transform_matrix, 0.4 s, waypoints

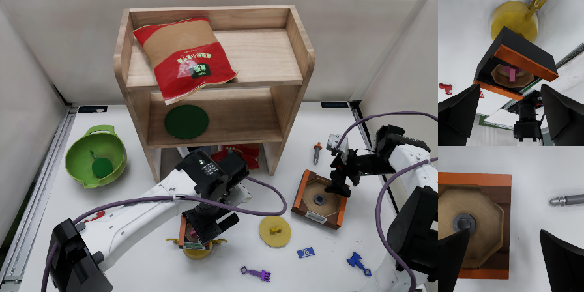R 398 -349 85, 29 64 -71, 91 -41 0, 88. L 225 56 147, 4 0 -100, -84 -54 -3, 76. Camera 0 11 831, 56 -2 -83, -1 -100 2
right matrix: 0.291 0.912 0.290 0.398 0.653 -0.411 0.637 -0.349 0.700 0.004 -0.715 0.085; gripper: 0.088
left matrix: 0.536 -0.843 0.035 0.225 -0.844 -0.536 0.000 0.056 0.019 -0.030 -0.999 0.147; gripper: 0.076

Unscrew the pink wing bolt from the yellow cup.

right matrix: 0.289 0.912 0.290 0.398 0.651 -0.410 0.639 -0.349 0.702 0.004 -0.712 0.085; gripper: 0.089
left matrix: 0.527 -0.850 0.003 0.222 -0.850 -0.527 -0.008 0.054 0.009 0.001 -1.000 0.147; gripper: 0.077
